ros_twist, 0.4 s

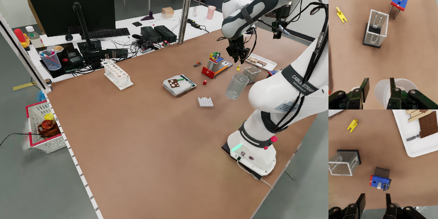R 299 -209 275, -39 23 -89, -29 -95 -12, 39. L 326 183 205, -35 -38 -85, -94 11 33, 39. Camera 4 1103 672, 47 -47 -75, -64 -76 8

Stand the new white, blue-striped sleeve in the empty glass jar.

right_twist: {linear: {x: -0.002, y: 0.000, z: 0.000}, angular: {x: 0.01, y: 0.00, z: -0.01}}
right_gripper: {position: 0.040}
left_twist: {linear: {x: 0.041, y: 0.133, z: 0.000}, angular: {x: 0.40, y: 0.18, z: 0.06}}
left_gripper: {position: 0.040}
